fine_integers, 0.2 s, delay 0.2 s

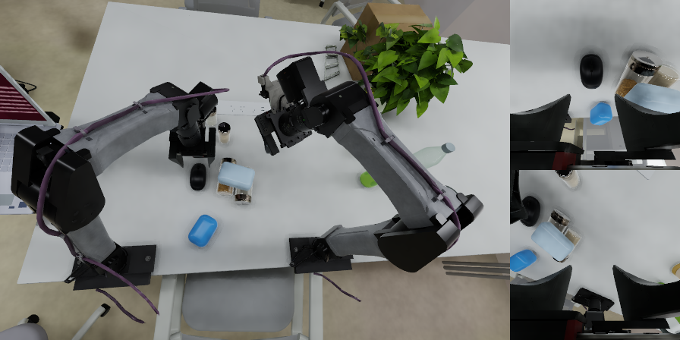R 282 -143 211, 35 22 -91, 50 -86 -1, 75. L 272 93 93, 2 -4 -100, -1 -100 4, 79. Camera 7 3 707, 36 -14 -92, -5 -99 14
28239,-14348,21086,-28558,-7660,-6174,7451,27228,9303,9285,31018,-122,354,7875

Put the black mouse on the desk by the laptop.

28256,-14333,21063,-28558,-7660,-6173,7454,27051,9404,7740,31431,55,-187,7932
